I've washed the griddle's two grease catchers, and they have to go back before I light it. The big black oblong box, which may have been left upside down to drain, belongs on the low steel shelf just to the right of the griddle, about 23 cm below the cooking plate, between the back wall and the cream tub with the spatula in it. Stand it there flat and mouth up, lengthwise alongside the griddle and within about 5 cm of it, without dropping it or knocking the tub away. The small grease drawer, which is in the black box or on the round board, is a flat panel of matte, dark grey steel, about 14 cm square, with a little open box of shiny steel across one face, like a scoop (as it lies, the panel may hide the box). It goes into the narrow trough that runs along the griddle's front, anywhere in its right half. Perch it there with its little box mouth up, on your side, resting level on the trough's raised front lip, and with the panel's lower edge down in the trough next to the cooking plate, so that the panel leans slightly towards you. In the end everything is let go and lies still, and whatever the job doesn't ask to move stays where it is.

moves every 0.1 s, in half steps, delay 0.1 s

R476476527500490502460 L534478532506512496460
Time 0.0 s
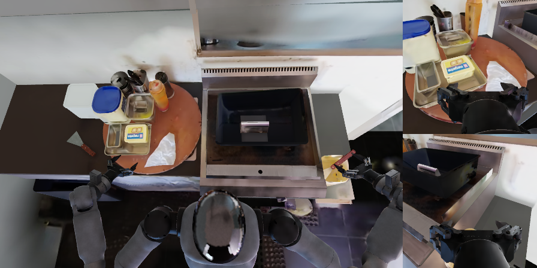C569 R647783321462559571588499548103e626752200 L390784328534559573591498459102e386750190

R451454555500480502460 L566454564514522491460
R436444572500474502461 L584442575515528489460e436474566
R434450568498474502480e548442565 L582444570513526489472e436460566
R432456566496474502491e544438570 L584448563512526491484
R429464564494472500500 L586444561513524489493
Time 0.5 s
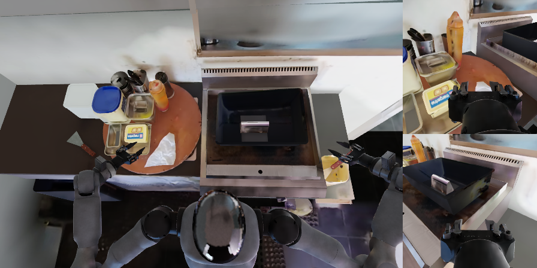C569 R632771337446558561576502565055e634745213 L410771344555547569579496439047e374746204

R425464560496472500500 L589440557513524489500e452476579
R421464561496472498500 L593440553511526489500e455468583
R417468555494470498500 L595444547509526489500
R413468555494470498500 L595444543509524487500
R411476551492470496500 L598444539507522488500
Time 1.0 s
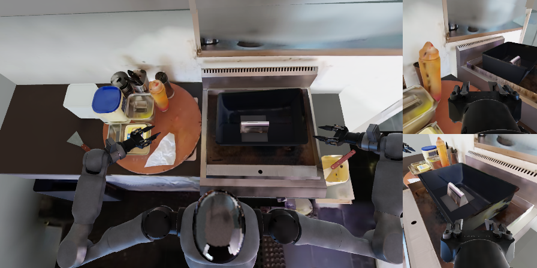C569 R611762351433561542557505582054e641735236 L435755357574533558563495423046e363741226

R407480547490470495500 L602446536507522488500
R404488543490468493500 L606446530507524488500
R404496539487468489500 L606450526505524488500
R406506535487468487500 L607452522503522488500
R406508531487468485500 L609456520501522490500
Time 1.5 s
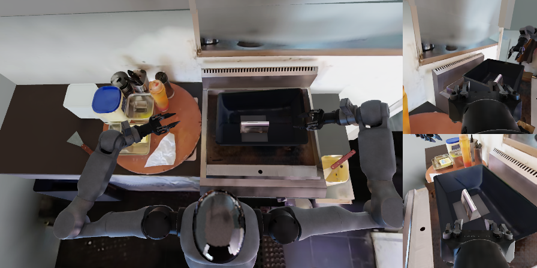C569 R587760361429569516532511594054e640723262 L462742364588520543545492411046e359734251

R415518527487472481500 L611460514501522490500
R423524522487474477500 L613462512501520490500
R431530518489474477500 L615470508497518490500
R437534518490476472500 L618476503497518490500
R443534517490480472500 L618482499496518492500
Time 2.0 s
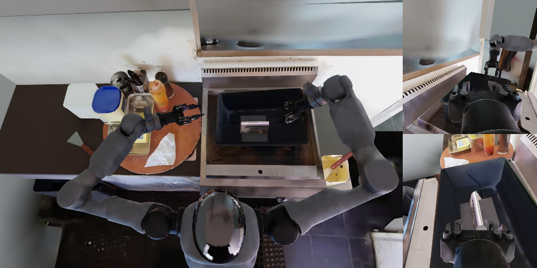C569 R567766367443582493512517598054e628704285 L492732366596511526527489404046e363726277

R447534515492480470500 L620484497496516494500
R455534517494482468500 L620488495496514494500
R457532518496484468500e413442563 L620494491494514494500
R475518511499492482500e444460535 L570500494496508498500
R496506504500498492500 L520500501
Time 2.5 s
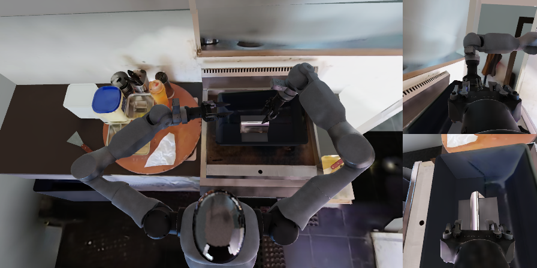C569 R555773371465592482502520598054e613693300 L520730364599508513514484402046e373721297

R506500502 L496498508
hold
hold
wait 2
R494524498492500500500
R488548497482500501500
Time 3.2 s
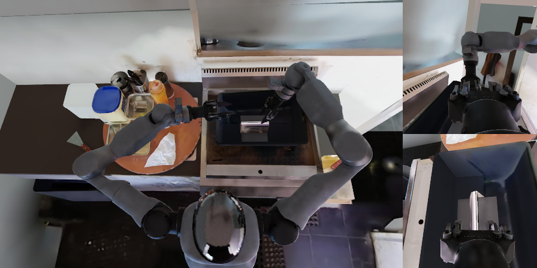C569 R556774371465592481503522598054e609692303 L520730365599508513515484402046e374721299

R484562495478498501500
R488560497482500499500
R494550496490500497500
R492542492494500498500e473500518
R487534491e478492509
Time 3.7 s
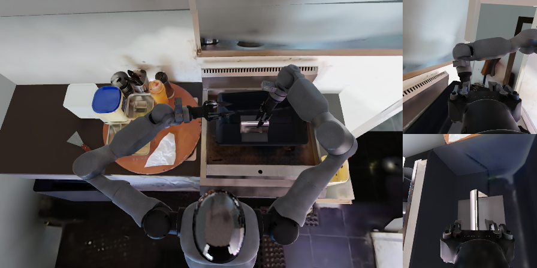C569 R551786369464588469503534594054e601693311 L520730365599508513515484402046e374721299

R491534486
R493518490
R498506494
hold
hold
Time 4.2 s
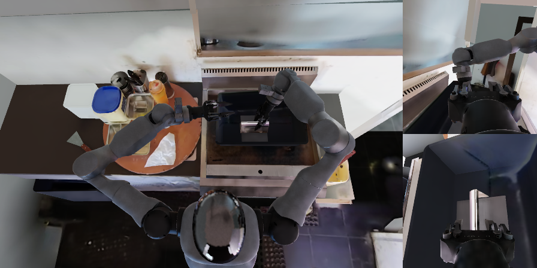C569 R550790368465588469503534594054e599693312 L520730365599508513515484402046e374721299

R500502498498500500460
R498504496498500500460
R498504498500500500460
R498502498500500500476
R500502498500500500481
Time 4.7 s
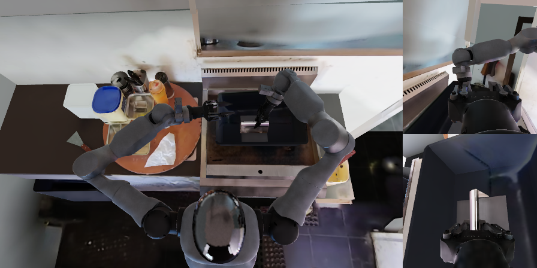C569 R550791368465588468503535594021e599692312 L520730365599508513515484402046e374721299

R500502498500500500481
R500488494502500500481
R499474490
R499464490504500502490e499464476
R497462490506500502490e497460474
R501464490506500498490
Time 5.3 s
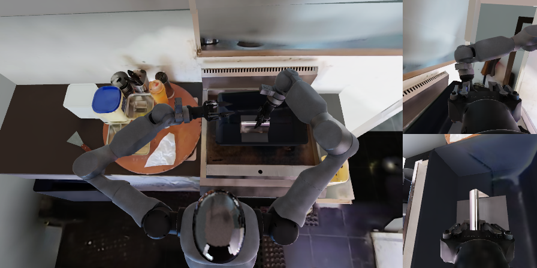C569 R551785366465589470503533594021e599688308 L520730365599508513515484402046e374721299

R497464488506500500490
R497464488506500502490
R499464488506500502490
R499464490e497468474
R499462490506500500490e493466474
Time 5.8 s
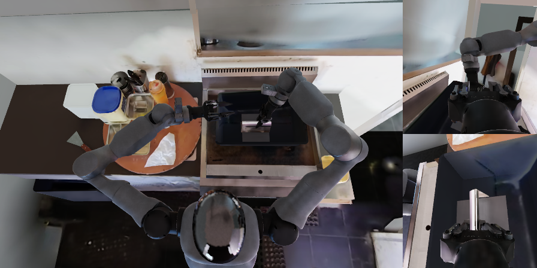C569 R550777363464590474503529596021e601682303 L520730365599508513515484402046e374721299

R500478494
R496490496
hold
hold
hold
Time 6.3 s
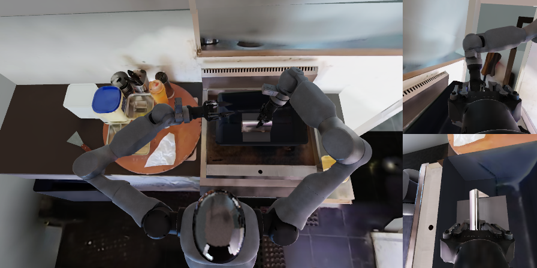C569 R550774362465591476503527596021e602677296 L520730365599508513515484402046e374721299

hold
R500458502518496501490 L502502502494500498500
R502420502536494502490 L506504504488500497500
R500400498546492503490 L506506506486500497500
R498412492544490504490 L506506506486500499500
R497430486542490504490 L506506508486500499500
R497442486544490504490 L506504506486500499500
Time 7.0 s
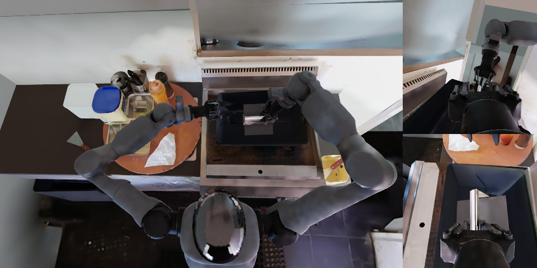C569 R551755363464593508498491600021e611672276 L521730366599507512514472405046e375721301

R497456482544492504490 L506506508486500499500
R497464478544492504490 L506506508486500497500
R497468476542490504490 L506506508486500497500
R495468478542490504490 L504506506486500499500
R495470480544492504490 L506506506486500499500
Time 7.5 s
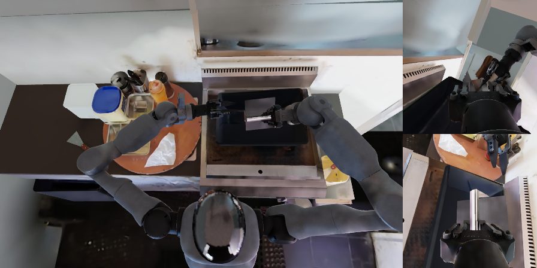C569 R552745359461582541492453588021e625679253 L523731367599507511513460409046e377721303

R495470478544492504490 L506506508486500497500
R493482482526494503490e540570462 L504504504492500498500
R493494490508496502490e516530491 L500502502
hold
R500498502
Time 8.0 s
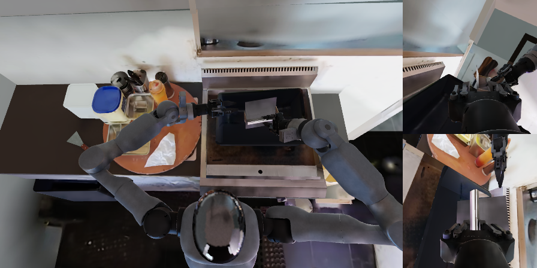C569 R551742356458573554489437577021e633692243 L524732368599507511513454412046e379722305

R500498504
R500498504
R500496504
R500496504
R500496504
R500496502
R500496502
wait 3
L530504502500500500481
L560508505500500500481
L576512502498500502486
L572512506
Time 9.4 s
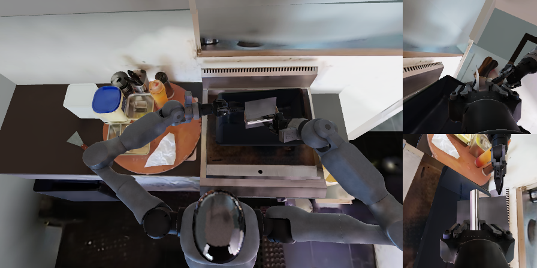C569 R551741356458573554489437577021e633692243 L534733369599508511513454412028e383721310

L560508507
L548508505
L522504507
L508502502
hold
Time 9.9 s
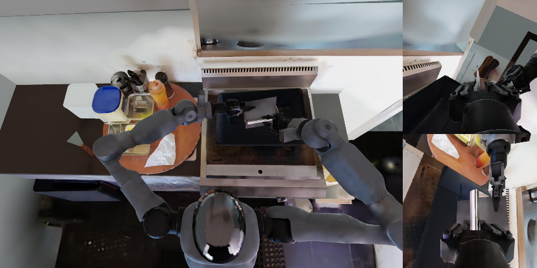C569 R551741356458573554489437577021e633692243 L543734370599508511513454412028e390721317

hold
hold
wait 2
L500500500500498498472
L500500500500498498472
L500502498498500500482
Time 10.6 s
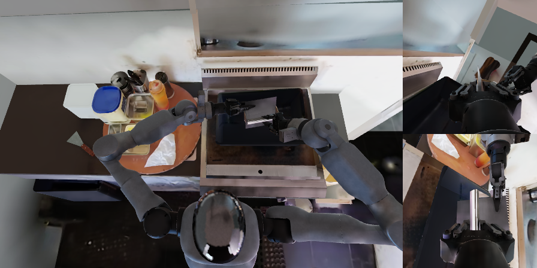C569 R551741356458573554489436576021e633692243 L543734370599507512514453413002e390721317

hold
hold
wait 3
R500500500500500500534
R500500500500500500534
R500502500500500500529
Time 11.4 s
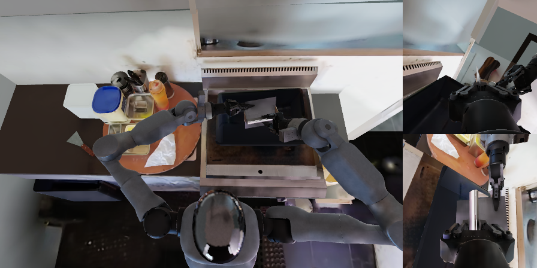C569 R551740357458572555489436576043e633692243 L543735370599508512515453413002e390721317

R500506498498500500511 L500492498
R500506498 L500492498
R500506498 L500492498
R500506498 L500494498
R500506498 L500494498
R513482481 L500492498
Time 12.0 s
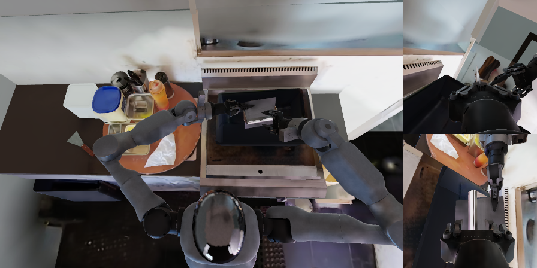C569 R551741357458572554489436576053e634693242 L543735370599508512514453413002e390721317

R526460466 L500492498
R544444467498510506500 L500494500
R558446471495518510500 L500494500
R573466486489534517500 L500492500
R586484501485548523500 L500492500
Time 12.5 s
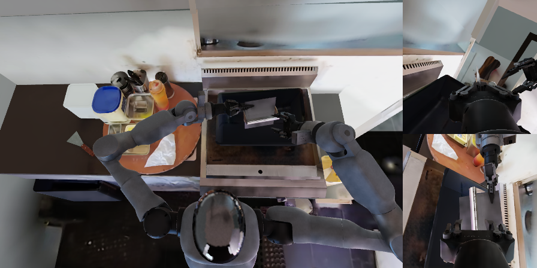C569 R563731349461573556503441581053e636700235 L543735370599508512514453413002e390721317

R586500505481552525500 L500494498
R585502507481550525500 L500494498
R577512510479550525500 L506494460514504499498
R571520514479552525500e457418446 L510494421528506500498
R573536520479554521500e435376446 L516494391532508500498
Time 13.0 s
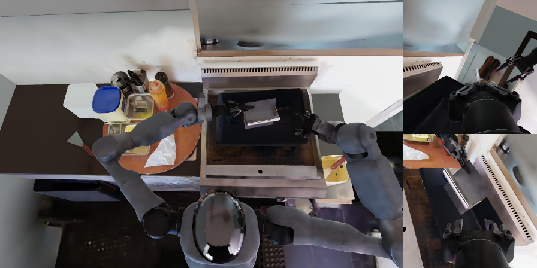C569 R582733351469575558552463577053e635701230 L544735364599507512514462409002e388721315

R577550522479554519500 L518496387532510500498
R565566524477552521500 L522502387534510502498
R556574527475552521500e439402525 L528504388534510502498
R556578527475552521500e442408545 L538508384536510500498
R556578527475552519500 L544512383538510500498
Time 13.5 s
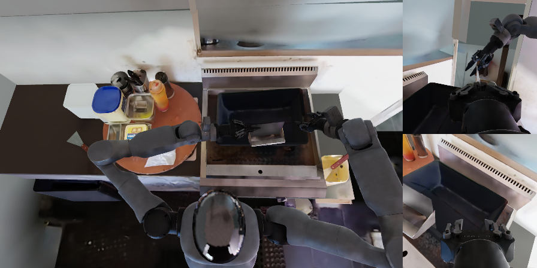C569 R596747358479581555587490547053e621677230 L550736339600506508508493401002e387720314

R554578527477552521500 L551518379538512502498
R550576529477552521500e468456578 L554518383538512502498
R552578527477552521500e461454588 L556528393534510502498
R554576529477550519500 L555540405530508502498
R535550514485530511500 L550558429520508501498
